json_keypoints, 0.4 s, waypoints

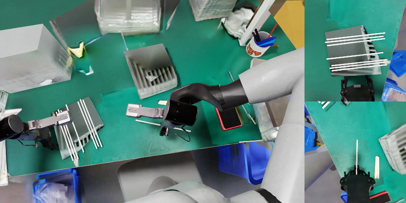R 273 -101 50, 10 17 -98, 85 -53 0, 4. L 390 327 16, 0 -8 -100, -100 -2 0, 70. Camera 142 -52 860, 28 -5 -96, -34 -94 -5
{"right": {"points": [260.5, -121.8, 167.9, 262.8, -94.8, 50.4, 283.3, -107.8, 50.3]}, "left": {"points": [390.0, 336.9, 135.1, 344.7, 326.1, 15.6, 434.9, 327.7, 15.4]}}

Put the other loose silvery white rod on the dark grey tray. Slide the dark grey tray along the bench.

{"right": {"points": [263.9, -110.3, 167.6, 270.9, -85.0, 50.1, 287.2, -97.0, 50.2]}, "left": {"points": [390.1, 308.4, 135.0, 344.5, 297.1, 15.6, 435.1, 298.3, 15.3]}}
